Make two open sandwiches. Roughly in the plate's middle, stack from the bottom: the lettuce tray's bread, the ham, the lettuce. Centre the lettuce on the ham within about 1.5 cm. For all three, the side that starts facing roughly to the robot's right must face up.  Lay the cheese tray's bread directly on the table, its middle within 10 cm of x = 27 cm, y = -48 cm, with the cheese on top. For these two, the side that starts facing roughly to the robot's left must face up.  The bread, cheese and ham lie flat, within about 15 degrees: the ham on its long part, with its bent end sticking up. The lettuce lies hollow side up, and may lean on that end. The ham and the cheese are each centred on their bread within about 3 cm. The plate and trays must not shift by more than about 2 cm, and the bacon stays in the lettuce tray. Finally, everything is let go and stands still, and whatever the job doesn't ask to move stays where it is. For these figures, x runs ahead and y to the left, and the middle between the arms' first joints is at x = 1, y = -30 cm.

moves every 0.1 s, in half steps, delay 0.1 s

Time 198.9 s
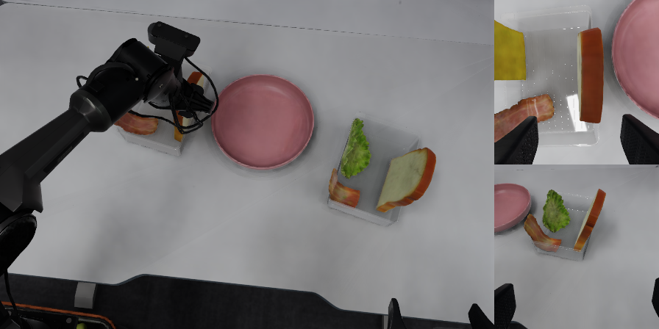C568 R558673269506553584600501492100 L466691362502593537593512465060

L518500513
L511500506
L509500505
L509500503
L509500503
L509498503
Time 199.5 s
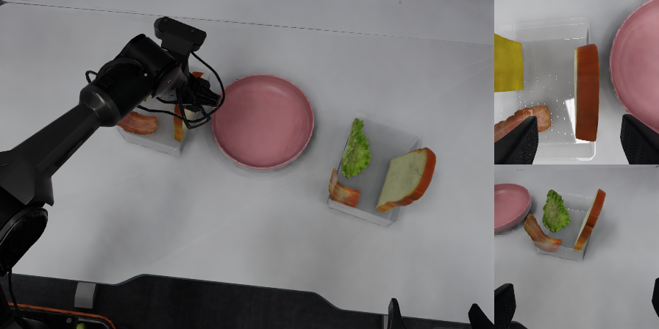C568 R558673269506553584600501492100 L467691363503592538593511465060

L506498501
hold
hold
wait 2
L501514506
L502528512
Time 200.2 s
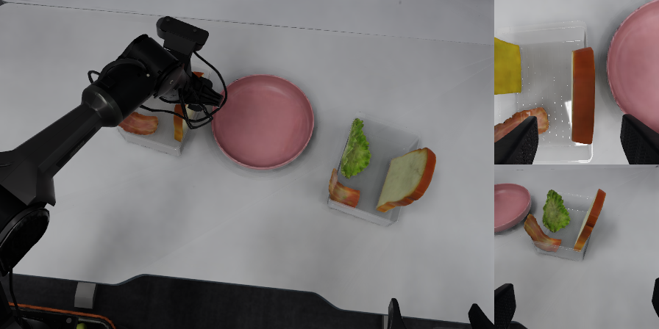C568 R558673269506553584600501492100 L468691363503592539593511465060

L505544519
L502556524
L499554522
L497546519500500500500
L492528511
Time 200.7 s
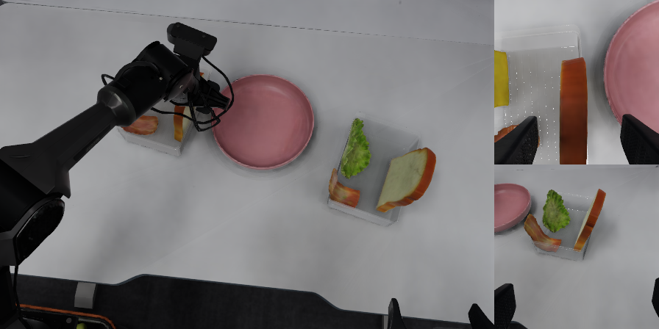C568 R558673269506553584600501492100 L470700367504592539593511464060

L489514506
L488506502
L488506502
L488506500
L490504501
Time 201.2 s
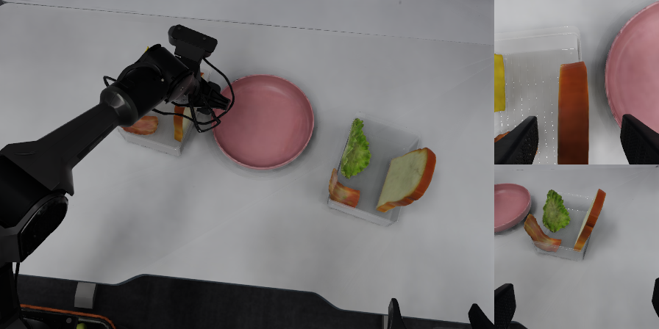C568 R558673269506553584600501492100 L470701367504592539593511464060

L494502501
hold
L500500500500500502460
L500500498500500502460
L500500498500500500463
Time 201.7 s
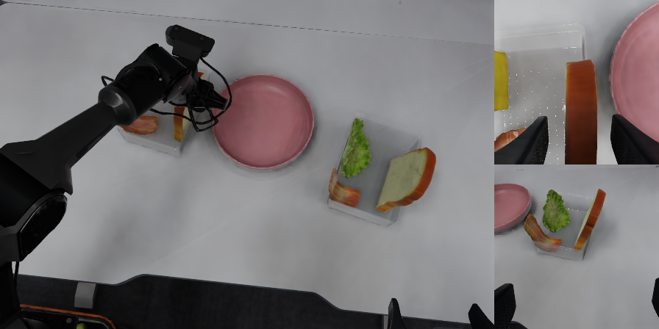C568 R558673269506553584600501492100 L469702368504592540593512464021

L500500498500500500482
L500500498500500500493
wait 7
L500482500
L500466500
L501420496
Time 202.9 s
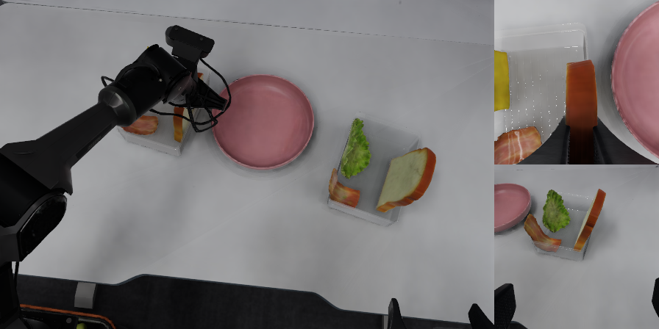C568 R558673269506553584600501492100 L468701367503592539593512465011

L503378493502504500500
L526388458512538502500
L551422422523570507500
L574466396532592509500
L585490390538600509500
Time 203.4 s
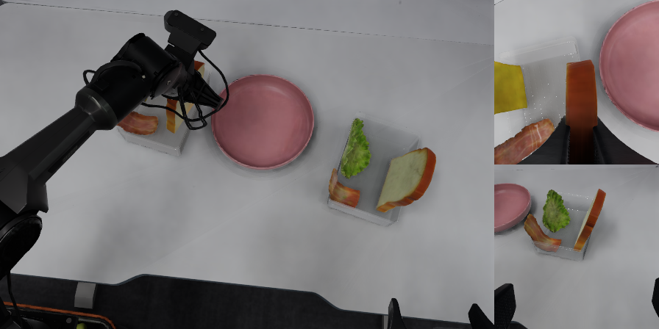C568 R558673269506553584600501492100 L474685355514588546575521437011

L585500392543602506500
L584500397549600505500
L583508395553600502500
L585514392553600502500
L586522388555598502500
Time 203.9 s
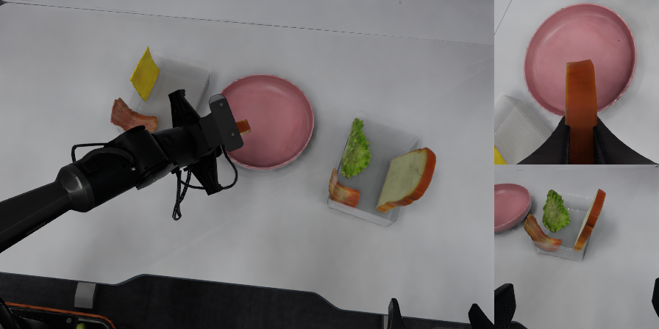C568 R558673269506553584600501492100 L487689335543576550524544413011

L588528384557596500500
L591536377556594496500
L592542373558596495500
L589550378558590493500
L583558380553582490500
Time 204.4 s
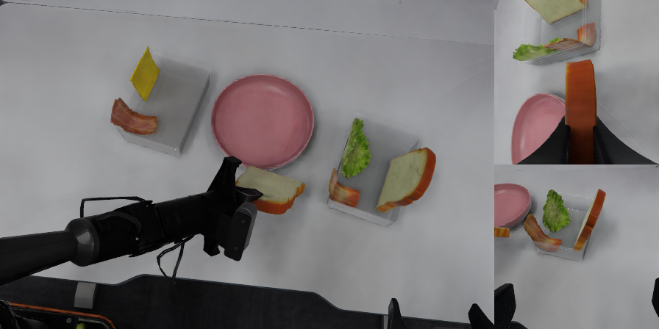C568 R558673269506553584600501492100 L505700307575558532467575442011

L565544409541560490500
L547528434531542491500
L529510465517522493500
L516502484507510495500
L509500495
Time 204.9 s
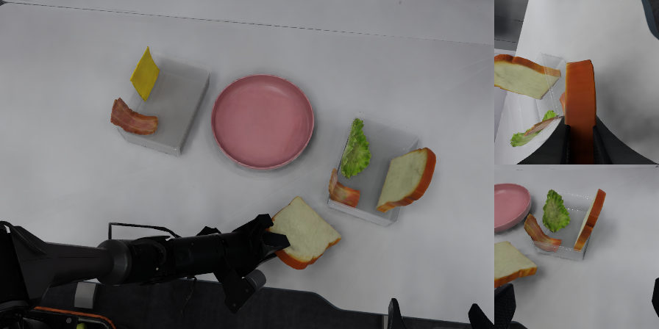C568 R558673269506553584600501492100 L512705297583551522458584464011

L508502497
L506502497
L506502497
L506500497
L504500497
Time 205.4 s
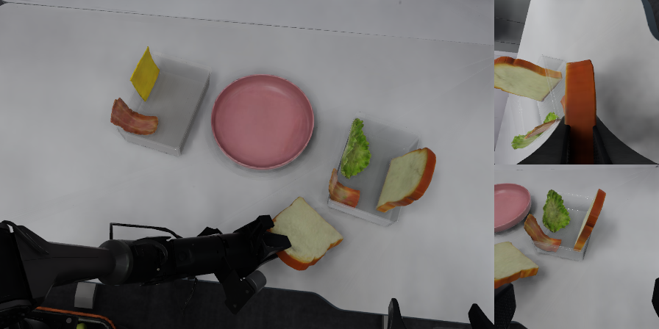C568 R558673269506553584600501492100 L512706296584551522458584464011

hold
hold
hold
hold
L505510505
L509520509502500498500
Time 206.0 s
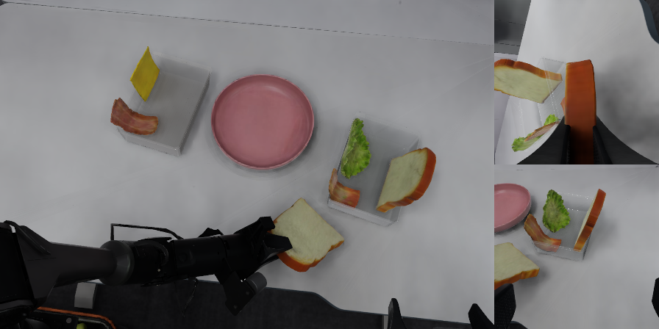C568 R558673269506553584600501492100 L512706296584550521458584465011

L514526512
L515526516503498495500
L513524518503498495500
L511522521503496495500
L509510517
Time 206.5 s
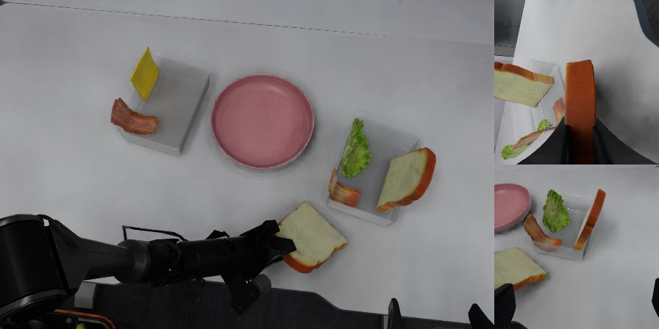C568 R558673269506553584600501492100 L515713297585549521459585467011

L504502514
L501498510
L499498510
L499498510
L499498510
L499498506
L499500504
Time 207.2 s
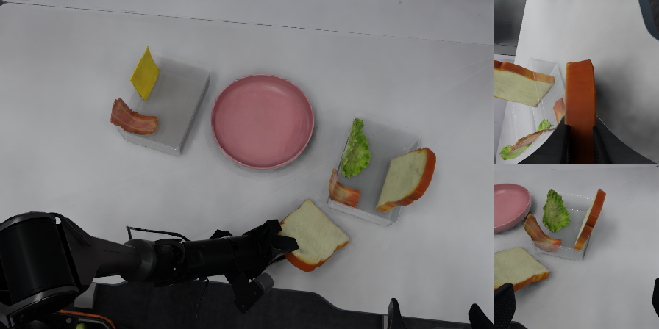C568 R558673269506553584600501492100 L516713298585548522460585467011

hold
hold
hold
R500500500500500500460 L493506495500500500540
R500500500500500500460 L488512490500500500540
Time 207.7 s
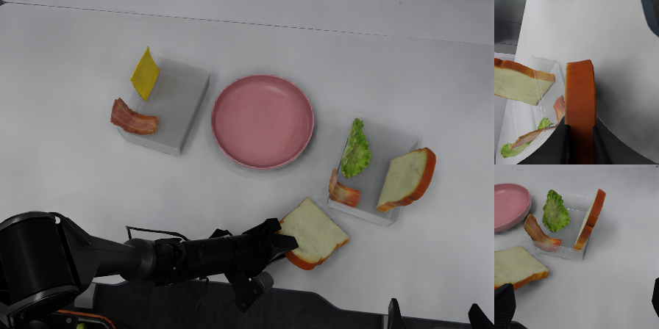C568 R558673269506553584600501492075 L516713298585547523461586467034

R500500500500500500475 L479520483500500500540
R500500500500500500494 L472530478498500502521
L470530472498502502508
L471526466
L470512464
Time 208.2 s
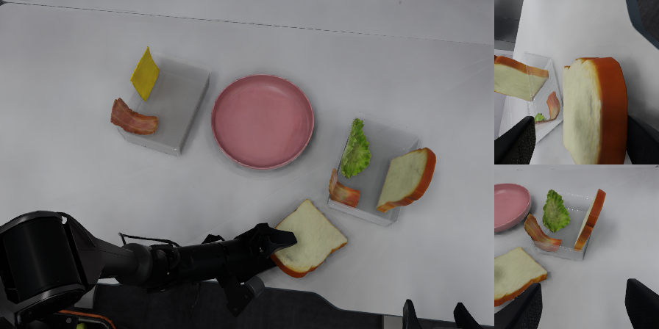C568 R558673269506553584600501492060 L511717296585547523462586466064

L470500464
L466462473496498503500
L461426480494494503500
L428428517479472509500
L394452550462450518500
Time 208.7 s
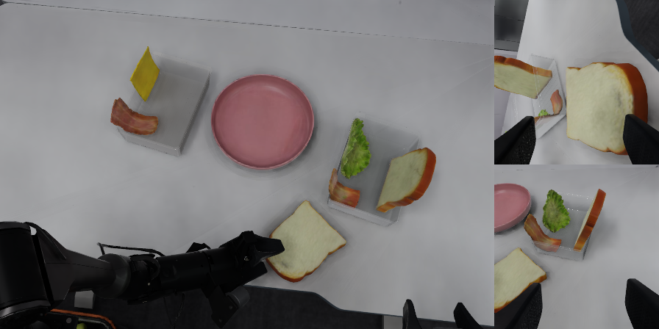C568 R558673269506553584600501492060 L505707293584547526463585463064

L370474576448430518500
L361484585442420517500
R503502508492502503500 L363488583439416511500
R504506516485504506500 L368486578438416505500
R512514537464506513500 L378482575441416501500
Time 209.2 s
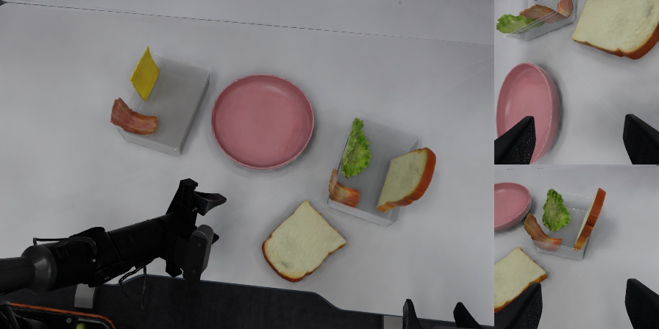C568 R559675270505559580600502492060 L476700313556569546494559419064

R516516554448510520500 L383478572443416496500
R524520579441512527500 L387478567445416494500
R529524597440514531500 L388478565444414492500
R532530619446512534500 L390480563444414490500
R538534634452512533500 L392480561444416488500
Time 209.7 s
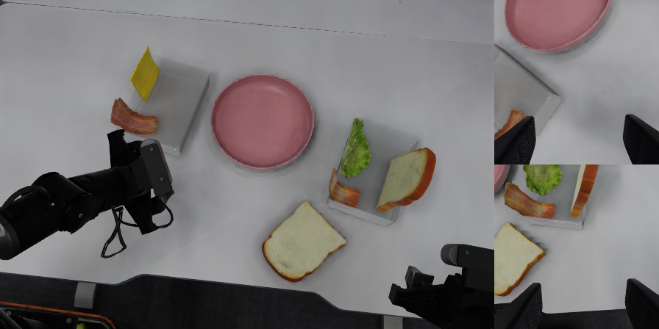C568 R563680285497586550597514482060 L456694329534582547544530415064

R542538645464514532500 L395484558441416486500
R543540653474514530500 L397486556439418485500
R542540645485514524500 L402488551441424483500
R541542639491512520500 L408488546445430482500
R532528604498510512500 L434494530457448486500
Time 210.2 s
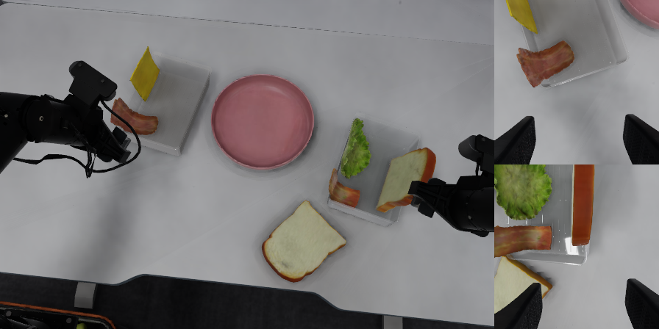C568 R572690316482593531591528468060 L433689346521594528589494454064

R523518575501508508500 L454496515468464489500
R514508540501504506500 L478502499479482493500
R509502519 L493504491487492496500
R505500509 L500504488492498499500
R503500504 L502504490494500499500
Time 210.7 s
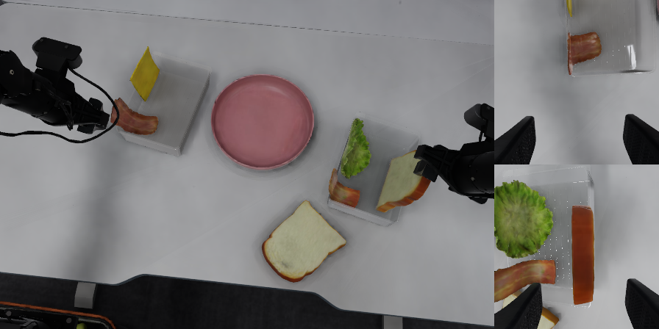C568 R574692323480593531589530466060 L428688348521595523593487466064

R503500504 L502504490494500499500
R503500504 L502504490494500501500
L503504491
L499502494
hold
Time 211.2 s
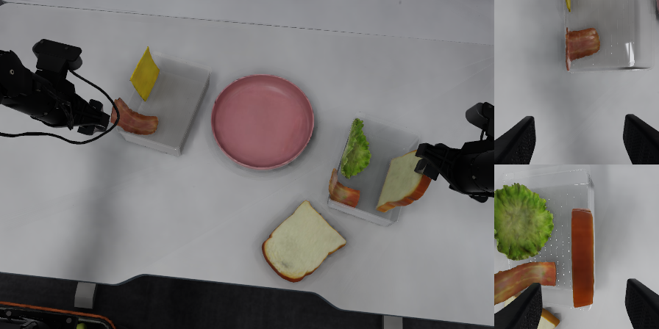C568 R574692324480593532589531466060 L428689347521595521593486467064

hold
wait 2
R496514503
R493526509502500500500
R490542516
R487554520
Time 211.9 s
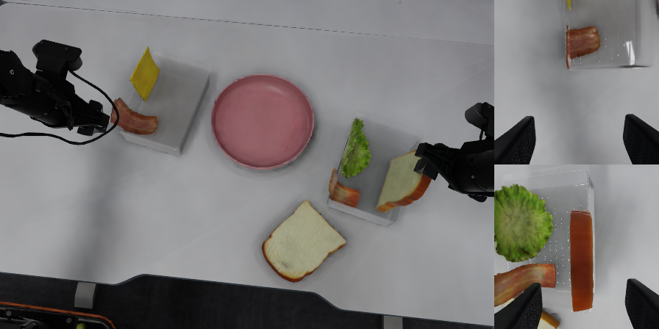C568 R574696325479592532589532466060 L428689347521596520593487466064

R487552518
R488544514502500498500
R491526507
R492514503
R494508501
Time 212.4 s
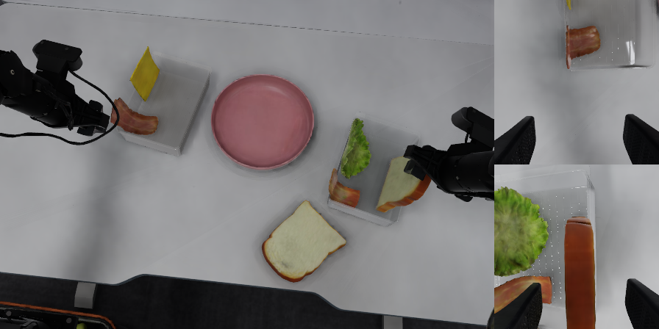C568 R573701327480592533589531466060 L428689347521596520593487466064

R494506499
R494506499
R494506499
R496506499
hold
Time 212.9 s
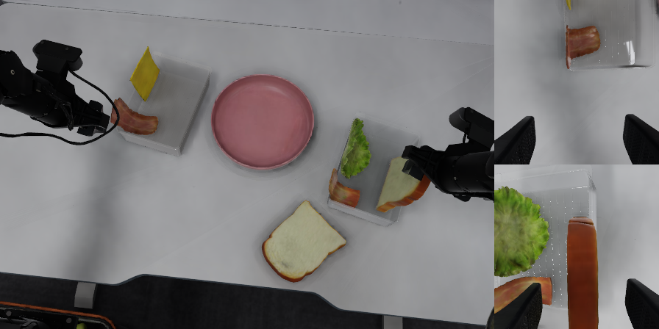C568 R572702327480592533589531466060 L428689347521596520593487466064

hold
hold
R500500500500502500460
R500500500500502500460
R500500500500502500463
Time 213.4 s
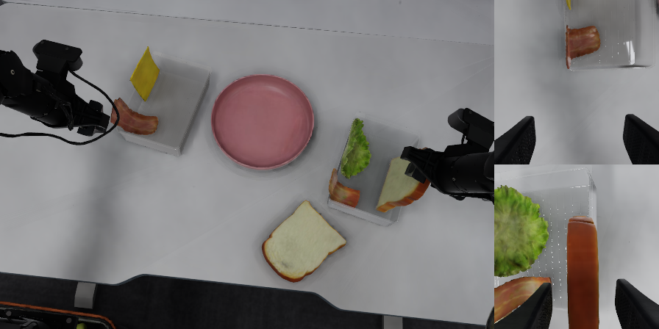C568 R572702327480592533589531466026 L428689347521596520593487466064

R500498500500500500482
R500498500500500500494
hold
hold
hold
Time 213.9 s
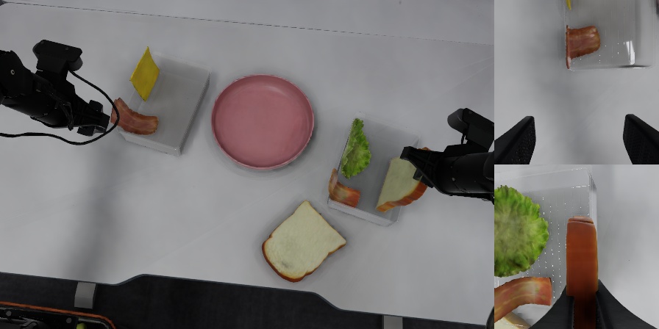C568 R572702327481592533589531466010 L428689347521596520593487466064

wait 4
R500484500
R500468500
R500424498
R498386498
R470370513509478476500
R439374525514458456500
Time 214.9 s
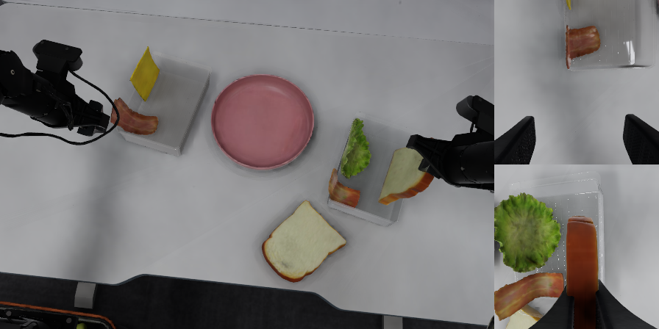C568 R568686329483593533592527472010 L428689347521596520593487466064

R409390538523444440500
R398402546530440431500
R387422555536440428500
R382434564539442425500
R377472571537444426500
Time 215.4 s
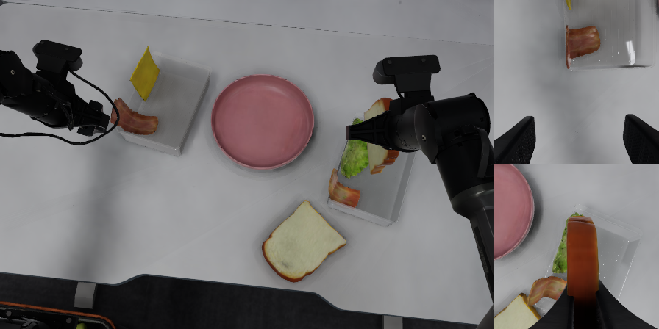C568 R543671338508587549597481518010 L428689347521596520593487466064

R374510577533446424500
R376548575528448427500
R381566570526450429500
R388580565523452434500
R392592563521454438500
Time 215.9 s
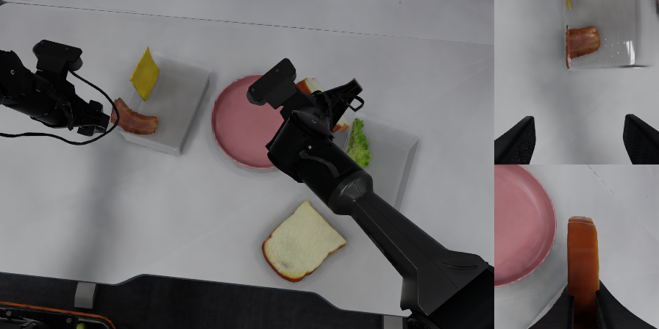C568 R518685351525569567562435543010 L428689347521596520593487466064

R401594557520456446500
R407588552520460455500
R429558541518468469500
R448534532513478480500
R473506522511488490500
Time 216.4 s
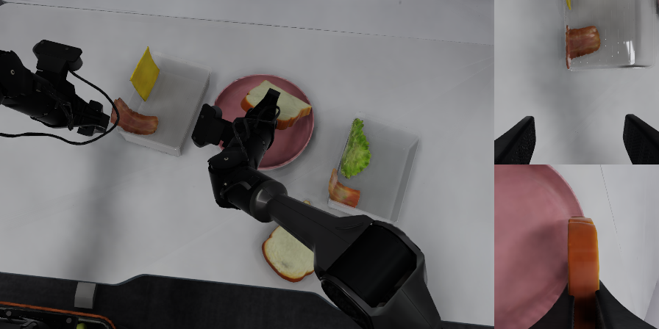C568 R503704358524557578531419550010 L428689347521596520593487466064

R488492516508494497500
R494486511506498499500
R495488509
R497488509
R497490507
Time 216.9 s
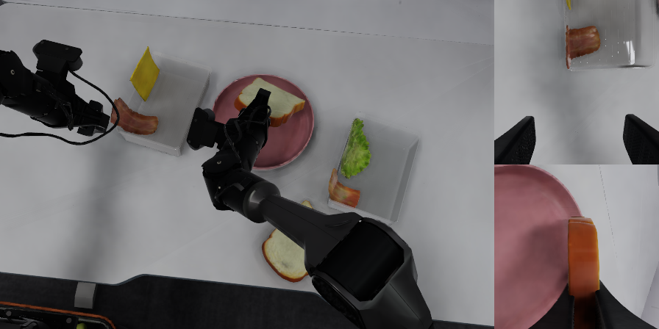C568 R502703359523556580530418549010 L428689347521596520593487466064

R499492504
R501494504
hold
hold
hold
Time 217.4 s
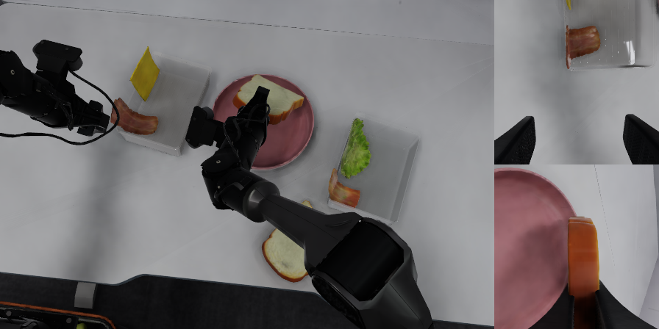C568 R501703359523555580529417548010 L428689347521596520593487466064

hold
R502514500
R502526502502500498500
R502536502
R502542500
R504542497
R504540497500498498500
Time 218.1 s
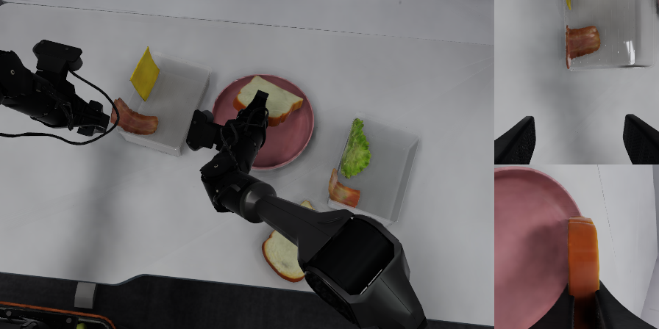C568 R501708360524553581529416546010 L428689347521596520593487466064

R503530495
R501520496
R501512496
R501508496
R501510496
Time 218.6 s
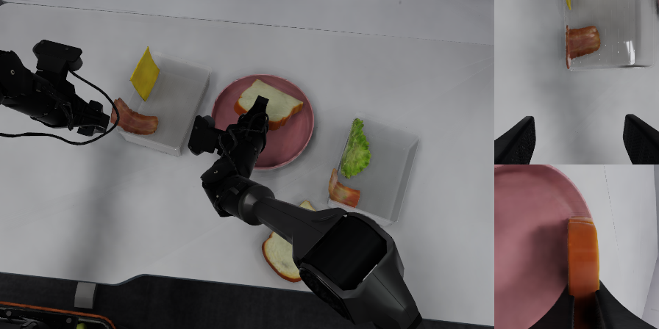C568 R501710360524552582528416546010 L428689347521596520593487466064

R501510496
R501508496
R502504498
hold
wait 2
R495502491500500500540 L500500500500500500480
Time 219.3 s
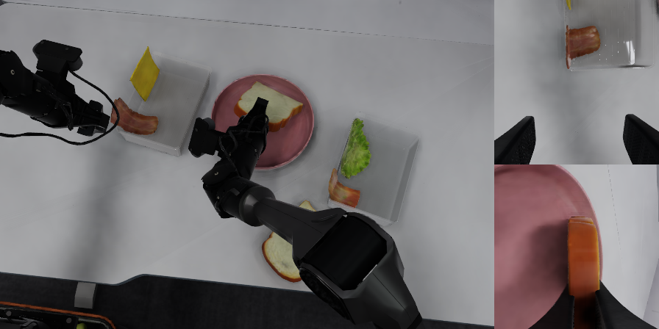C568 R501711360523553582528416547010 L428689347521596520593487466064

R489504481500500500540 L500500502500500500480
R484504472500502502540 L500500500500500500490
R479502467500502502521
R481496464502504500508
R485490464
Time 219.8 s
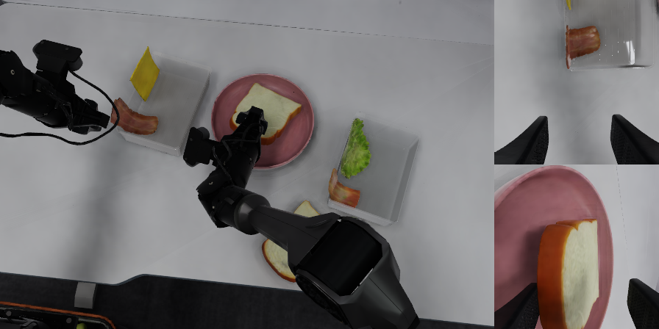C568 R497713354522554581527417548064 L428689347521596520593487466045

R487470468
R492454471
R522430468492518513500
R552414466479530525500
R586428465466548541500
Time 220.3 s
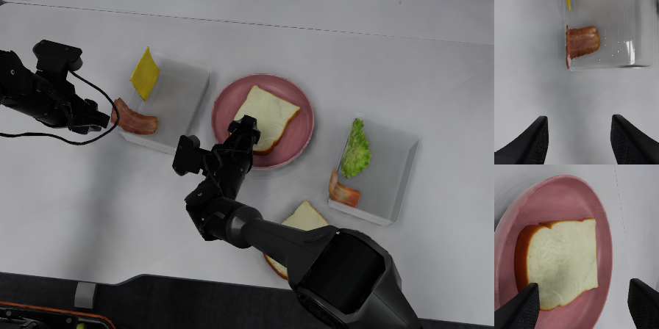C568 R497705348523558578535421549064 L428689347521596520593487466045

R613450469457560553500
R625468471457566563500
R623472470460566569500
R613474471466564572500
R607476470469564575500
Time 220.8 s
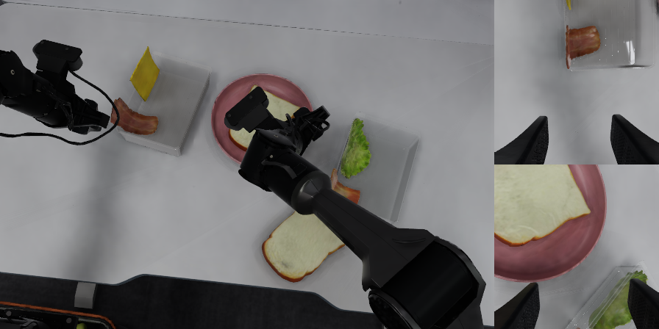C568 R522697342521586546583459538064 L428689347521596520593487466045

R603478471475564577500 L504510514498500500500
R597476473481562578500 L508518527496502499500
R588474477489560572500 L516538556494502499500
R580474482496558567500 L522554580492504499500
R557476488499544551500 L523550573492504499500
